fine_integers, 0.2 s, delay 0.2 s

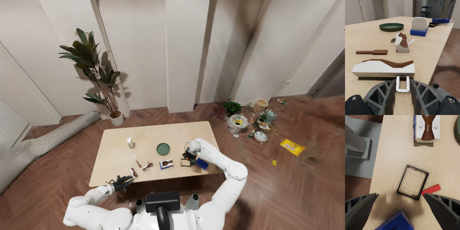R 447 -208 125, -1 18 -98, 97 24 4, 70. L 373 290 8, 51 -77 -38, -84 -55 -1, 20. Camera -78 -30 1257, 68 -5 -73, -7 -100 0
44675,-20775,12525,-18628,-23759,-2052,7046,37316,29028,751,19743,-10749,13306,1979

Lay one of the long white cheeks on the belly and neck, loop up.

44678,-20775,12548,-18651,-23753,-2047,7041,38236,26627,3198,20118,-13153,13975,0
